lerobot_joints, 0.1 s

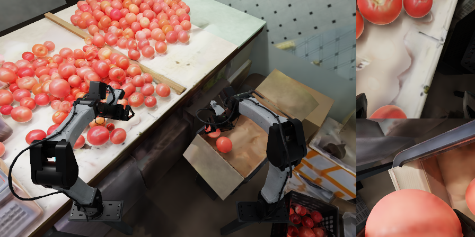R joints 20 109 85 -58 -24 2, 336 -150 91, -3 42 -91, 33 -85 -41, 65. L joints -3 91 71 -39 20 5, 389 263 153, 46 -38 -80, -30 -92 26, 91. Camera -165 27 923, 57 -2 -82, 0 -100 2
{"right_j1.pos": 20.0, "right_j2.pos": 109.3, "right_j3.pos": 84.6, "right_j4.pos": -58.3, "right_j5.pos": -24.1, "right_j6.pos": 1.9, "right_grip.pos": 66, "left_j1.pos": -3.2, "left_j2.pos": 90.6, "left_j3.pos": 70.6, "left_j4.pos": -39.0, "left_j5.pos": 20.5, "left_j6.pos": 4.7, "left_grip.pos": 93}

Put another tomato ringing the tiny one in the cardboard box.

{"right_j1.pos": 18.7, "right_j2.pos": 104.3, "right_j3.pos": 80.3, "right_j4.pos": -61.5, "right_j5.pos": -14.5, "right_j6.pos": -2.2, "right_grip.pos": 64, "left_j1.pos": -0.6, "left_j2.pos": 93.5, "left_j3.pos": 74.9, "left_j4.pos": -47.2, "left_j5.pos": 11.3, "left_j6.pos": -3.9, "left_grip.pos": 94}
